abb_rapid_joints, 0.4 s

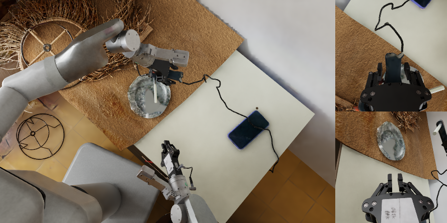R joints 34 88 -90 -123 0 -5 -17, 323 -185 110, 65 61 -45, 67 -19 71, 12. L joints -66 4 58 -59 -9 54 -58, 543 -103 189, 16 -55 -82, -96 -28 0, 46. Camera 233 -234 1204, 18 9 -98, 44 -90 0
T_ROB_R: MoveAbsJ [33.9,88.4,-89.5,-123.3,0.2,-4.8,-16.7], vmax, fine, tool0;
T_ROB_R: g_MoveTo 12.0;
T_ROB_L: MoveAbsJ [-66.5,3.6,57.7,-58.8,-8.5,53.7,-57.9], vmax, fine, tool0;
T_ROB_L: g_MoveTo 46.0;

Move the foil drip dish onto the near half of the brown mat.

T_ROB_R: MoveAbsJ [34.7,94.8,-88.7,-115.3,-3.8,-21.4,-13.1], vmax, fine, tool0;
T_ROB_R: g_MoveTo 12.9;
T_ROB_L: MoveAbsJ [-56.5,7.8,59.6,-71.4,-8.0,53.5,-54.5], vmax, fine, tool0;
T_ROB_L: g_MoveTo 0.7;
